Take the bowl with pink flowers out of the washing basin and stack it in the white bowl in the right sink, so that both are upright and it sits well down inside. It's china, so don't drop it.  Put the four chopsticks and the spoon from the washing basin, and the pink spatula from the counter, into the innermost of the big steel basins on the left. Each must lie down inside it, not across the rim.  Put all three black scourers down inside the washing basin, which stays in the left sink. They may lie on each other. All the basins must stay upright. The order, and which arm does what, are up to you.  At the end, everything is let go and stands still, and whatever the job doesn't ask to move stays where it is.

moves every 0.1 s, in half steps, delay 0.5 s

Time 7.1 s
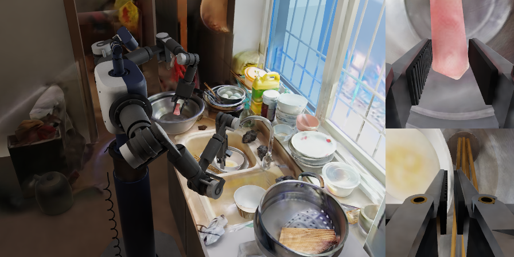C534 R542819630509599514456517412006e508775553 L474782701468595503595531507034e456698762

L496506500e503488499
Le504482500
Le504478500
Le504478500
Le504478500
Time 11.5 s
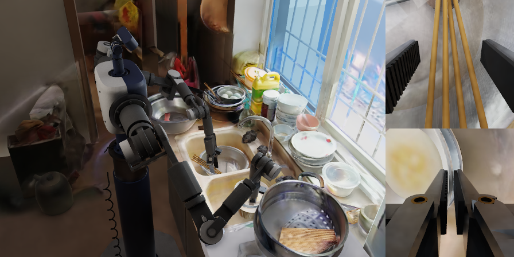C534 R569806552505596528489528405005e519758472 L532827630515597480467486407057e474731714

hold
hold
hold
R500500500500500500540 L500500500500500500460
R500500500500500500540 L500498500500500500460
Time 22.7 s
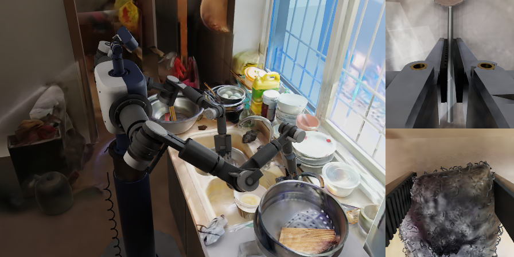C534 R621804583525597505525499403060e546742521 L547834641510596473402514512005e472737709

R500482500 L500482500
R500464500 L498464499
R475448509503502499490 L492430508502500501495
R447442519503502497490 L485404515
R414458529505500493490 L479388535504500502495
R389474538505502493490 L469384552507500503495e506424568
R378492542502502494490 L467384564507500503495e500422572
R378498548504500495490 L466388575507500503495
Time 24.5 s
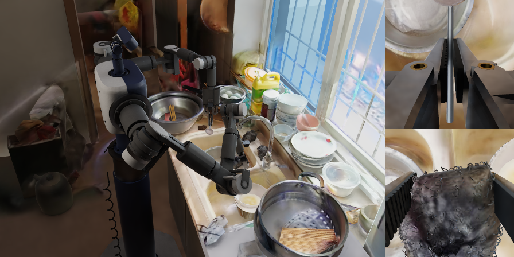C534 R563791606533594510518504402060e537756530 L524776672500599484401502511005e469705744

R477604575492494508490e465512548 L415524599493482512495
R482610568494492508490e465510542 L417546595495482513495
R489604541495494507490 L428578578499480513495
R488596519 L441600564504478512495
R491568505 L458600539504484510495
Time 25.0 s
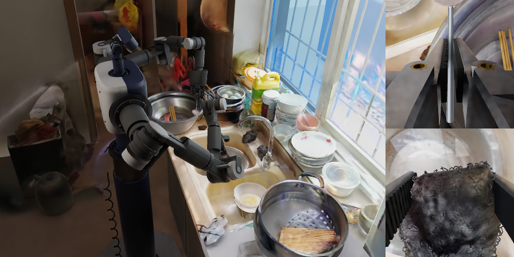C534 R544804629530595509521502402060e528760550 L504765696494597478400495503005e452703765

R494546498 L474596520503490508495e473560502
R498522499 L485570505503496503495e487550495
R499508497 L492548494
L495522496
L496506498
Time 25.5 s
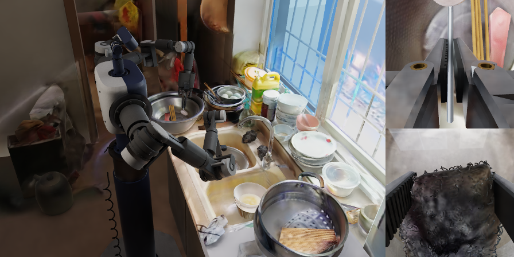C534 R541829642526596507525500403060e520764556 L487781715488596475402485487005e432714779

hold
hold
hold
R499500502500500500515 L500500500500500500540
R500500500500500500515 L500500500500500500540
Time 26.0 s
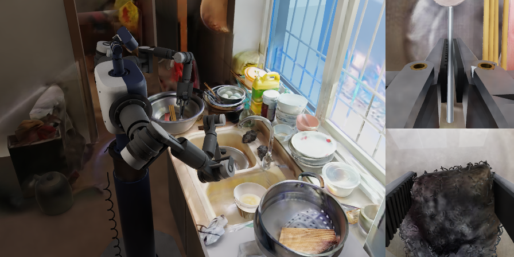C534 R541834642525597506525500403060e519765556 L484794717487596477403483483005e428722779

R500500500500500500514 L500500500500500500540
R500500500500500500506 L500500500500500500540
L500500500500500500531
L500500500500500500520
L500500500500500500507
hold
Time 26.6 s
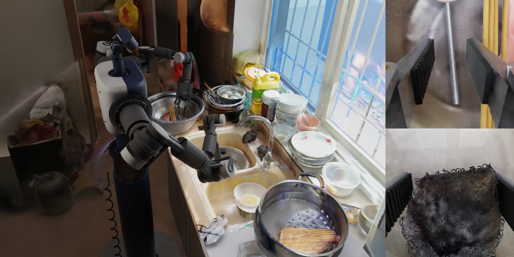C534 R541834642525597506525500403072e519765556 L484794717487596477403483483043e428722779

hold
hold
R498474499 L499472502
R494450498 L497442501500498500500
R500418480 L532418485499474491500
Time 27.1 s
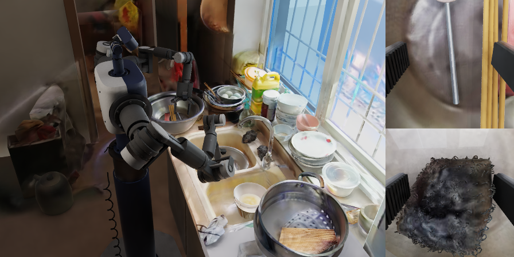C534 R541834642525597506525500403072e519765556 L484794717487596477403483483073e428721780

R506396461499498497500 L564410471501452483500
R520392441500496496500 L585420458500442478500
R525396430502494494500 L595434449499434476500e535492484
R536408413502496496500 L602456443499432478500e549504471
R542418405503496499500 L607472436497434481500
R555430400501496503500 L609490437496434483500
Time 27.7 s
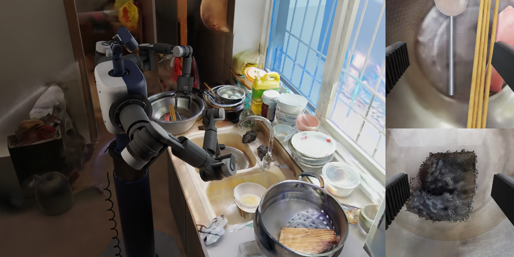C534 R539819636525597505526498404072e523762554 L489780714496597475408487464073e431718779

R567440398500496506500 L611502436496434483500
R576446402498498510500 L607514436496436483500
R580448401495498513500 L611520436499436482500e589530401
R585450406494500515500e543438425 L607526432498436484500e593534383
R586450408493500517500e539434432 L608528428495434485500
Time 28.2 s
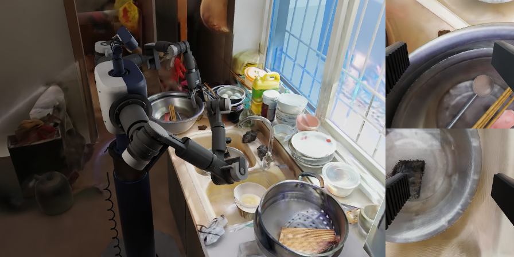C534 R547796614524597508532499405072e535754539 L518770700530594483451500413073e443716771

R590448405492500514500 L610530429496434483500
R583450411494500515500 L612532430496434483500
R565460432495500513500 L609542437497438486500
R550470449496502509500 L608548445499442487500
R523484475 L578548470499466491500
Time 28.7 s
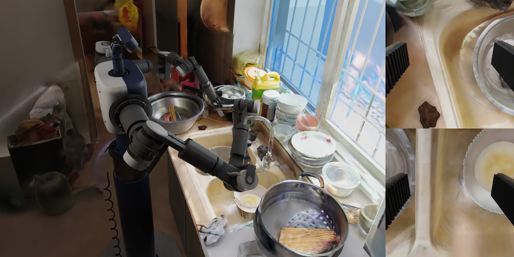C534 R566783590510599503537499407072e545743521 L549774686549587507516499401073e464720745

R508494492 L546546489501488498500e507494436
L520530504e503492477
L507502505
hold
hold
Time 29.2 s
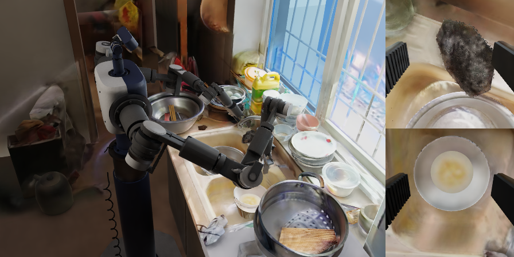C534 R580775574500600499538499407072e550732513 L576785674550581531563491423073e478721710

hold
L507510505490490498500
L513518510481480499500
L521532517476472501500
L525542519473468502500
L523546516484482502500e501496468
L521546513e503488473
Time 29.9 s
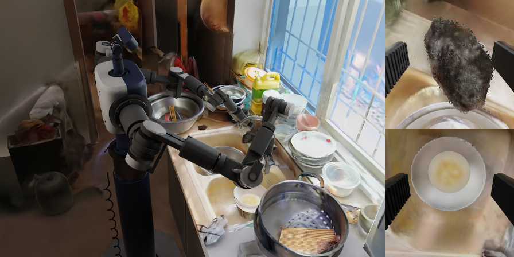C534 R581775574500600499538499407072e551731513 L579789675548581532566491425073e478721703

L517532516
L513520514
L506510507
L502500505
hold
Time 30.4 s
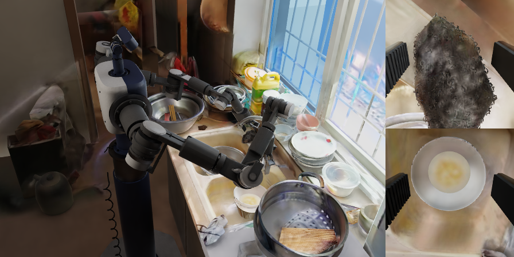C534 R581775574500600499538499407072e551731513 L585800679542587526579479442073e478721698

hold
L500498500500500500495
L500498500500500500495
L500498500500500500495e503484497
L500500500500500500491e503484499
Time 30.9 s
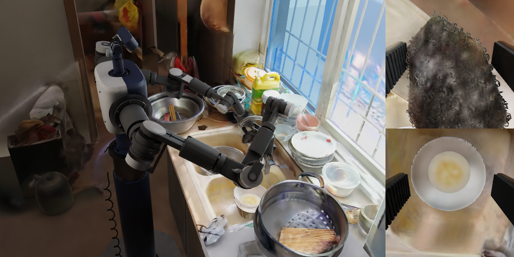C534 R581775574500600499538499407072e551731513 L586803680542587526579479442073e479720695

L503494503503500499491
L498498499500500500491
L498502499500500500491
L498502499500500500491
L498500499500500500491
L500500500500498500495
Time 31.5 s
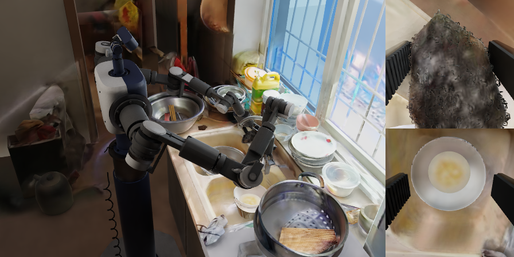C534 R581775574500600499538499407072e551731513 L587803680542587527579479442063e479718695

L500500500500498500495
L500500500500500500495
L500500500500500500505
hold
hold
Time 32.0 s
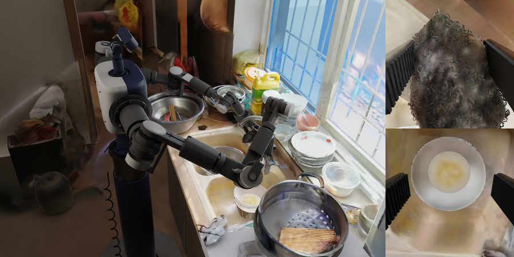C534 R581775574500600499538499407072e551731513 L587802681543586527579479442058e479718696

L498484499
L498466499
L485458483504522500500
L471458471511542500500
L456474466515556500500
L449488457516564498500
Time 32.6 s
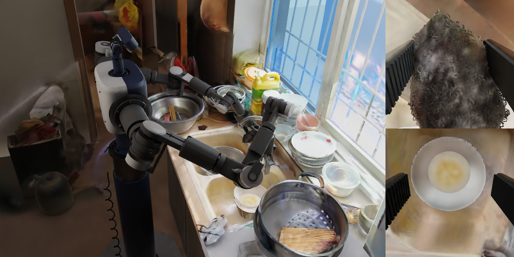C534 R581775574500600499538499407072e551731513 L586802681543586528579480442058e479717697

L443500454516566498500
L443506454518566499500e486480570
L447514456517566501500e488482554
L451516458517566501500
L454530459519564501500
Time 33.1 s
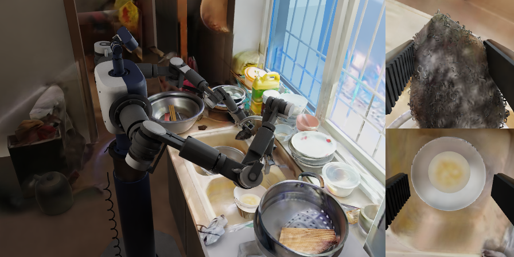C534 R581775574500600499538499407072e551731513 L577794670552584516549486414058e479711714

L461540460518566503500
L468554458517566505500
L476562464518564503500
L479576463518564503500
L483588463519564506500
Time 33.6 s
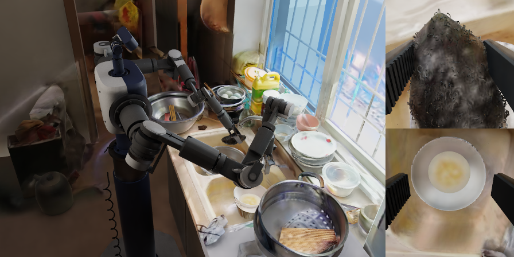C534 R581775574500600499538499407072e551731513 L564798657556583495487502401058e476708728

L491590475513544505500
L500586485506522502500
L498568495504510502500
L496548498
L498522499
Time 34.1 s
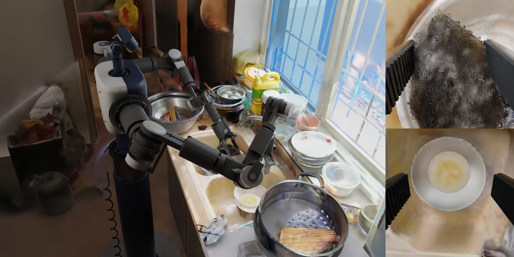C534 R581775574500600499538499407072e551731513 L557815646543587477430517431058e476709727

L498508499e497514501
Le497510503
hold
hold
hold
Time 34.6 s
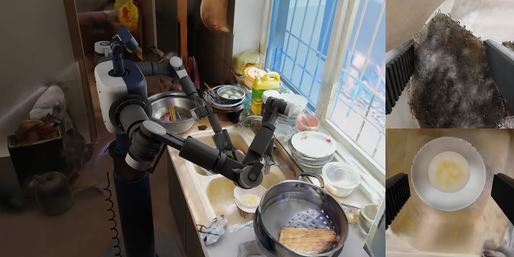C534 R581775574500600499538499407072e551731513 L557829645540589476423518439058e477715721

L500500500500500500517
L498500499500500500517
L500500500500500500514
L500500500500500500505
hold
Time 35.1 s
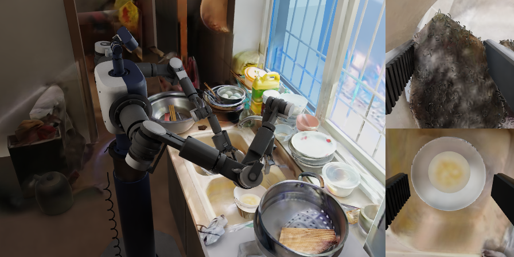C534 R581775574500600499538499407072e551731513 L556830644539589476423517439058e477717721

hold
hold
L495478502
L491454505
L507418514491500496500
